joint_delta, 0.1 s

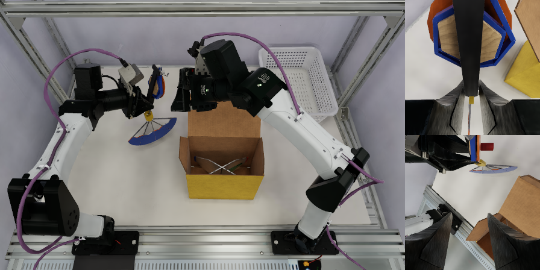R joints 47 100 116 -52 -9 32, 280 59 357, 42 69 -58, 48 -72 -51, 52. L joints -3 80 68 -23 51 26, 364 169 260, 48 -79 -37, -84 -53 4, 18. Camera -167 1 954, 51 1 -86, 0 -100 -1

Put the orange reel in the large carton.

R500513522512508515501 L465407443459433495482
